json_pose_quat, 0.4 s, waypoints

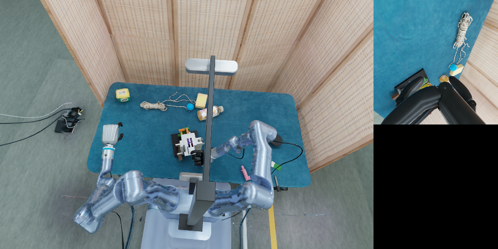R 291 30 111, 50 87 0, -2 1 -100, 2, tips -25 101 101, -48 106 127, -52 87 95, -55 85 65, -70 83 53. L 352 422 218, 54 -47 -70, 81 8 57, 38, tips 23 97 119, 45 124 139, 38 76 82, 48 74 63, 62 70 51. Camera -155 32 1297, 47 2 -88, 8 -100 2
{"right": {"position": [0.291, 0.030, 0.111], "rotation": [0.685, -0.681, 0.191, -0.174], "gripper": 0.002, "thumb": [-0.025, 0.101, 0.101], "index": [-0.048, 0.106, 0.127], "middle": [-0.052, 0.087, 0.095], "ring": [-0.055, 0.085, 0.065], "little": [-0.070, 0.083, 0.053]}, "left": {"position": [0.352, 0.422, 0.218], "rotation": [0.384, 0.678, 0.626, 0.043], "gripper": 0.038, "thumb": [0.023, 0.097, 0.119], "index": [0.045, 0.124, 0.139], "middle": [0.038, 0.076, 0.082], "ring": [0.048, 0.074, 0.063], "little": [0.062, 0.070, 0.051]}}

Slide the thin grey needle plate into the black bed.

{"right": {"position": [0.294, 0.030, 0.111], "rotation": [0.685, -0.681, 0.192, -0.176], "gripper": 0.000, "index": [-0.048, 0.105, 0.127]}, "left": {"position": [0.352, 0.421, 0.219], "gripper": 0.044, "thumb": [0.023, 0.098, 0.119], "index": [0.045, 0.123, 0.139]}}
